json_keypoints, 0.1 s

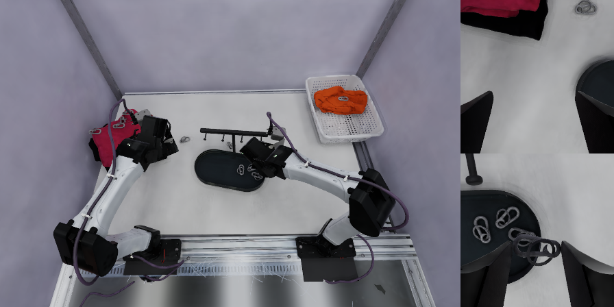R 279 -114 130, 68 -18 -71, -27 -96 -1, 48. L 289 275 205, 64 26 -72, 42 -91 5, 84. Camera -177 13 955, 52 1 -86, -1 -100 -2
{"right": {"points": [197.0, -92.2, 214.2, 288.2, -81.4, 129.8, 269.8, -147.2, 129.2]}, "left": {"points": [212.6, 243.3, 291.9, 311.2, 227.4, 207.5, 267.5, 321.7, 202.8]}}

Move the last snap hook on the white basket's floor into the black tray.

{"right": {"points": [185.8, -15.8, 201.5, 274.5, -27.5, 120.5, 266.4, -51.5, 119.1]}, "left": {"points": [212.6, 243.3, 292.0, 311.3, 227.5, 207.7, 267.6, 321.7, 203.0]}}
